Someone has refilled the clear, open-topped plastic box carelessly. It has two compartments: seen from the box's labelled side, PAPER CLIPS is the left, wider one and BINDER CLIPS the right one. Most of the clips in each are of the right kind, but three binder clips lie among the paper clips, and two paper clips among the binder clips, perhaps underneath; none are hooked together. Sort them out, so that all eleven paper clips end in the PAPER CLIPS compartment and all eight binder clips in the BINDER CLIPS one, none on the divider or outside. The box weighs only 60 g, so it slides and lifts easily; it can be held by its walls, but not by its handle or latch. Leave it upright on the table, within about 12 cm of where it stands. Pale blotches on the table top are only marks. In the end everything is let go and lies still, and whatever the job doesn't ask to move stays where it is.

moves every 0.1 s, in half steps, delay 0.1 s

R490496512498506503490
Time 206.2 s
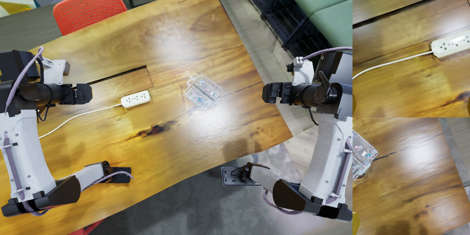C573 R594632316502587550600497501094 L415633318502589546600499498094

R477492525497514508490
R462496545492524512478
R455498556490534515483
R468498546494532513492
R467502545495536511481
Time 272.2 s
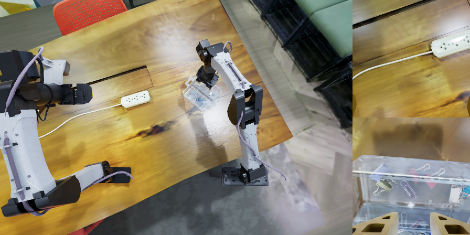C573 R541698358500600497581498442026 L415633318502589546600499498094

R490528501
R495534492
R501530491
R503526492
R503524492
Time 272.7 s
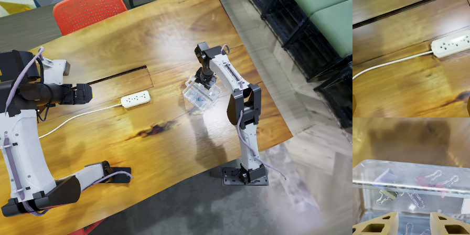C573 R539703359499600498582499442026 L415633318502589546600499498094

R503522492
R503516492
R503514495
R501516498
R501516498
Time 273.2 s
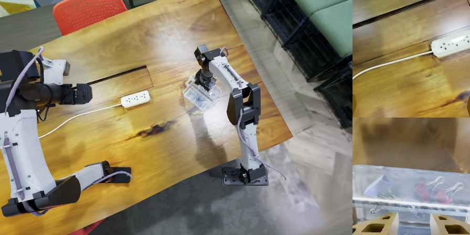C573 R539706358500600498582499442026 L415633318502589546600499498094

R502514497
R502512494
R502510494
R503510495
R503510495
R502510494
R502510494
R502510494
R503510495
R503510495
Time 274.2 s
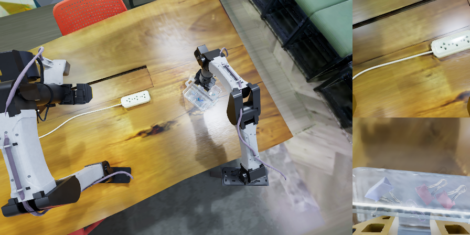C573 R539706359499600498582499442025 L415633318502589546600499498094

R503508495
R502508497
R502506497
R502504497
R502504497
R502504497
R501504498
R501504498
R501504498
R501504498
R501504498
R501504498
R501504498
R502508497
R502510494499500494500
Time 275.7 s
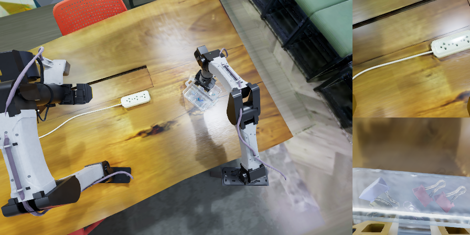C573 R539707358500600498582499442025 L415633318502589546600499498094

R503510492
R502508494
R503516492495502497500
R504522490494502498500
R504524490494502498495
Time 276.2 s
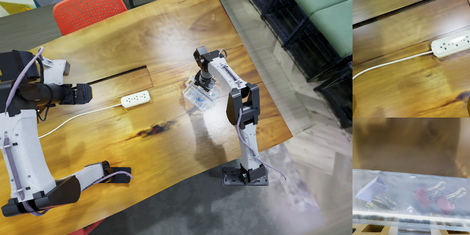C573 R540708358501600498582498443025 L415633318502589546600499498094

R505526489492502497495
R506526487492502497492
R507528485490502496492
R508528484490502496492
R510528485490502496494
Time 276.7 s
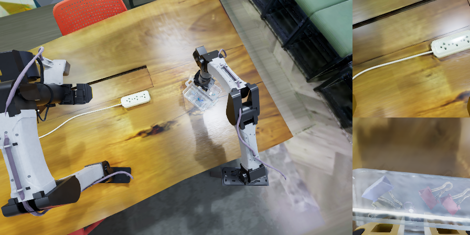C573 R539708359501600500582499443012 L415633318502589546600499498094

R511530483489502495495
R513532483489502495495
R512532484489502495495
R512532484489502495495
R507486500500502500495
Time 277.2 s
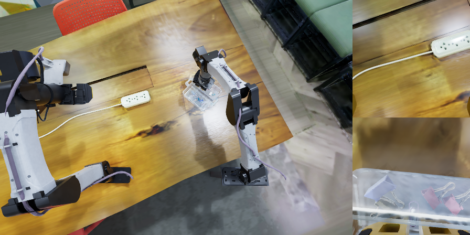C573 R538708359501600500582499443006 L415633318502589546600499498094

R499442516513502506495
R499422521515502507506
R497402524516502505500
R496404521513502506500
R497420519510502504500
R504418500
R509410494506502502500
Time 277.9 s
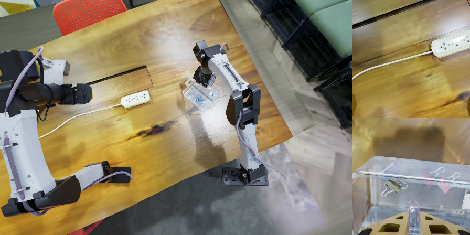C573 R538698359501600500582499443006 L415633318502589546600499498094

R509440494503502502500
R503458507508502503500
R501472510508502503500
R502478508508502503500
R503484507505502503500
R504490505503502502500
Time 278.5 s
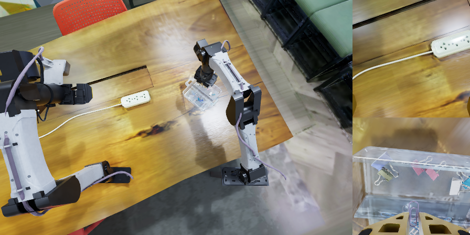C573 R539697357502600496582496443006 L415633318502589546600499498094

R503494502502502501500
R503500502
R504502500500502500500
R504498500
R504496500
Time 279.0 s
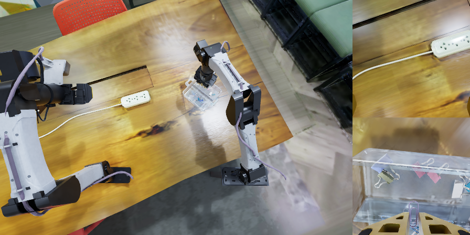C573 R539697357502600497582496443006 L415633318502589546600499498094

R504496500
R504496500
R504496500
R504496500
R504496500
R504496500
R504494500
R504496500
R502496501
R500496500
R500496500
R482476491504506505500
R465458480507510507500
R443456466509516508500
R423444458512518510500
R433444467511516512500
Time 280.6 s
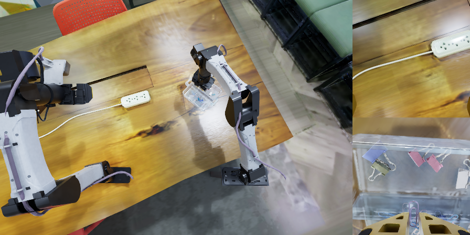C573 R533698352502600496579496439006 L415633318502589546600499498094

R442462468510518511500
R447482468508520510500
R465512473501516506500
R476532482498510503500
R488530492498506503500
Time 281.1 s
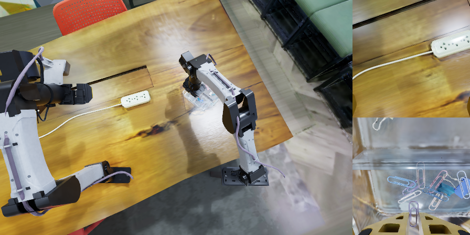C573 R525702346501600498574498433006 L415633318502589546600499498094

R493528496498504503500
R496530495
R497524493496502502514
R497516493496502502507
R495506497
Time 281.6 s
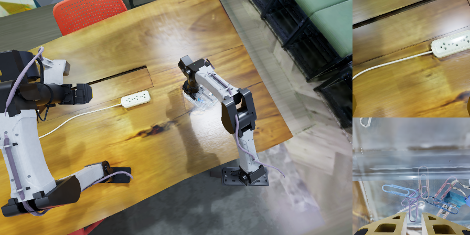C573 R525706346501600498573498432016 L415633318502589546600499498094

R494504498
R495502497
R495502497
R495502497
R492490502500500504500
R489478507503500507500
R487448509506500509500
R487416513510500511500
R494392513510502511500
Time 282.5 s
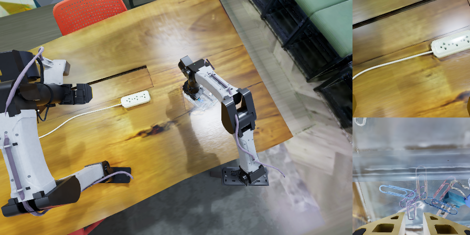C573 R525705345502600497573496432013 L415633318502589546600499498094

R502376515512506515500
R512398500508512524507
R521424490504522535507
R532450475497526538510
R528466471494524536507
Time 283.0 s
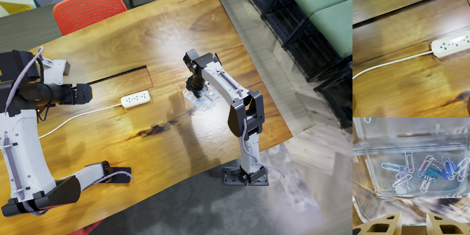C573 R529694343491600497567504426023 L415633318502589546600499498094

R512470477496516528500
R494476487498508518500
R488480497502502511500
R490488501503500507500
R491492499
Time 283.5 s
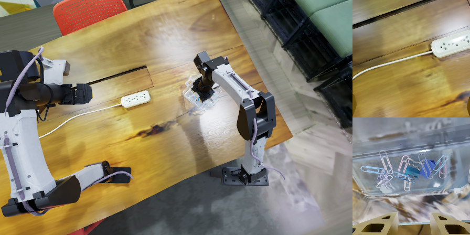C573 R531695340484598494562505422026 L415633318502589546600499498094

R494496498501500503500
R494500498
R494504498500500500500
R494506498
R495506497
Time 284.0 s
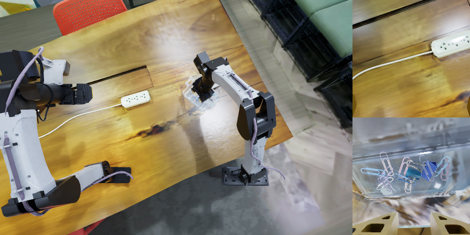C573 R531696341483598494562506421026 L415633318502589546600499498094

R495506497
R495504497
R495502497
R495502497
R495502497
R495502497
R494502498
R494502498
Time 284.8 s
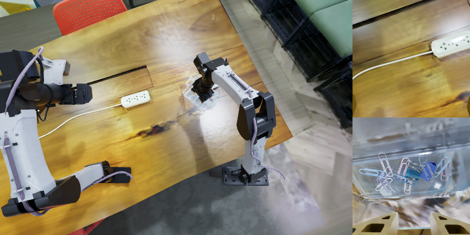C573 R531696340484598494562506421026 L415633318502589546600499498094

R496502500
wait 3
R496510500
R493520500501502498500
R495530497
R500532496
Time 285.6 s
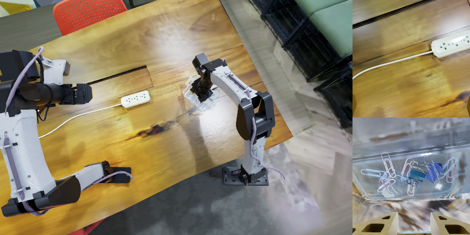C573 R529699341483598495562507421026 L415633318502589546600499498094

R504526498
R506520499
R506518499
R506518499
R506516499
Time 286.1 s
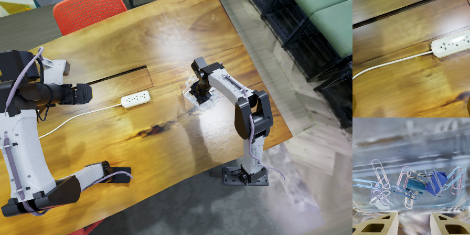C573 R529703340483598495561506421026 L415633318502589546600499498094

R506516499
R504516500
R504514500
R506510499
R506504499
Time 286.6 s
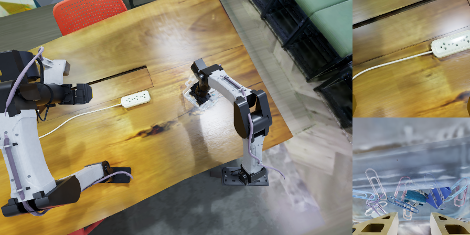C573 R529706340483598494561506421026 L415633318502589546600499498094

R504502500
R504502500
R504502500
R504502500
R504500500
R504502500
R504502500
R504500500
R504502500
R504502500
R504500500
R507502504500506496500
R509502508502512494500
R511502512503518492500
R512500515504522490500
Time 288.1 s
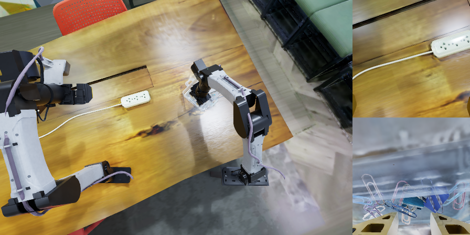C573 R530707340485599495558505419026 L415633318502589546600499498094

R513500517506524490500
R514500519508526488500
R514498519506524490500
R514498516506524490500
R510498514505516492500
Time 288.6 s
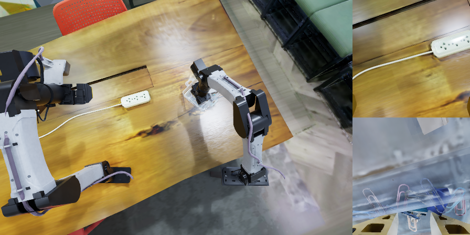C573 R532707343489599499546504411026 L415633318502589546600499498094

R508498510503510495500
R506498506502504497500
R504496505
R504496505
R504498505
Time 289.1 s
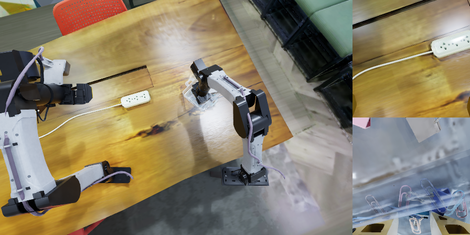C573 R532707343491600500543504410026 L415633318502589546600499498094

R504496505
R504496505
R504496505
R504498505
R504496505
R504496505
R504498505
R504500505
R504502505503500495500
R504504505503500495495
R504506505503500495495
R504506505500500496494
R505508503500500496494
R505508503500500496494
R504508505500500496494
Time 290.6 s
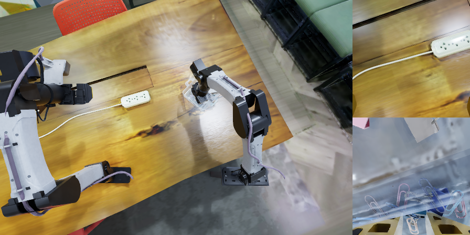C573 R532707343492600500543504410016 L415633318502589546600499498094

R504510505500500496494
R504510505500500496495
R504512505499500497495
R504512505499500497495
R497472519511500502495
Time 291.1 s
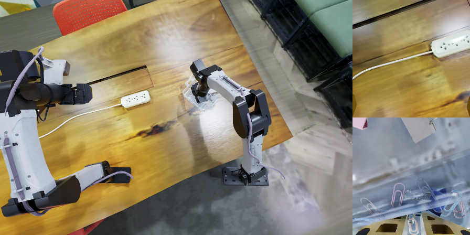C573 R532708343492600501543504410006 L415633318502589546600499498094

R489430536522500507495
R488412537523500508495
R487394539523500508495
R491384530519500507507
R494386520516500505500
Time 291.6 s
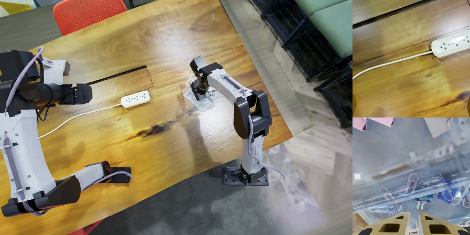C573 R531701346491599505542508410006 L415633318502589546600499498094

R500406507512500503500
R504424498506500502500
R504452498
R501470506508500503500
R501480506506500502500
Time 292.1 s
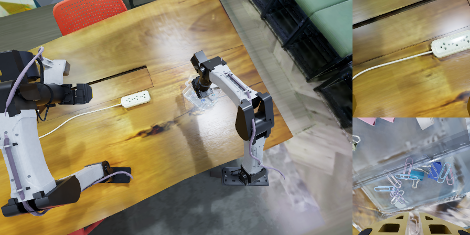C573 R532695344492600502543505410006 L415633318502589546600499498094

R501486503
R501492503504500500500
R503496499503500499500
R503500499501500498500
R503504499
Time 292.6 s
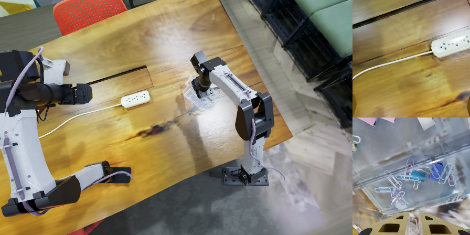C573 R532696344492600502543506410006 L415633318502589546600499498094

R503506499499500497500
R504504498
R504502498
hold
hold
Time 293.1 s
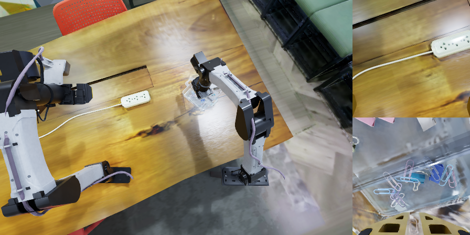C573 R532696344492600502543505410006 L415633318502589546600499498094

hold
R487492509499488494500
R471484520498476489500
R462498530500472488500
R462514533504474490500
R483536520503482492500
